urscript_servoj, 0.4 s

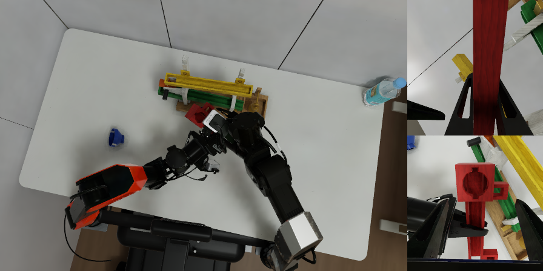R joints 40 108 -115 43 13 -24, 342 -24 246, 42 67 -61, 89 -43 14, 71. L joints -55 117 -50 -68 17 133, 354 -46 148, 81 -59 -4, 36 54 -76, 19. Camera 163 -35 1047, 17 3 -98, 21 -98 1
servoj([0.6979, 1.8780, -2.0076, 0.7573, 0.2247, -0.4249]) # right
rq_move(62) # right
servoj([-0.9621, 2.0497, -0.8757, -1.1940, 0.2888, 2.3184]) # left
rq_move(204) # left

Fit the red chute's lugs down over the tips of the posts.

servoj([0.6746, 1.8763, -2.0039, 0.7629, 0.2580, -0.4222]) # right
rq_move(60) # right
servoj([-0.8989, 1.8980, -0.7642, -1.2064, 0.3273, 2.2100]) # left
rq_move(255) # left
